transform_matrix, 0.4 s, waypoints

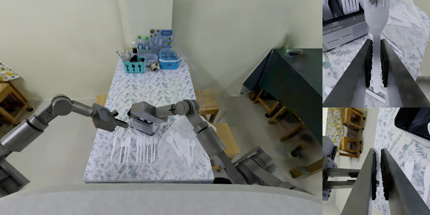R 557 149 225, 33 73 -60, 15 -67 -73, 5. L 521 190 194, 14 -67 -73, -82 -49 29, 9. Base. Head 0 49. Camera 61 2 868, 66 0 -76, 0 -100 0
right matrix: 0.930 0.150 0.335 0.557 -0.153 -0.670 0.726 0.149 0.334 -0.727 -0.601 0.225; gripper: 0.005
left matrix: 0.557 -0.818 0.142 0.521 -0.557 -0.495 -0.667 0.190 0.616 0.293 -0.731 0.194; gripper: 0.009
base: 0.000 0.000 0.000
head: 0.000 0.849

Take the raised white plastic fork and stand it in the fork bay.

right matrix: 0.929 0.150 0.337 0.557 -0.156 -0.668 0.727 0.150 0.334 -0.729 -0.598 0.226; gripper: 0.002
left matrix: 0.566 -0.812 0.143 0.521 -0.551 -0.502 -0.667 0.190 0.613 0.298 -0.731 0.195; gripper: 0.024
head: 0.000 0.847
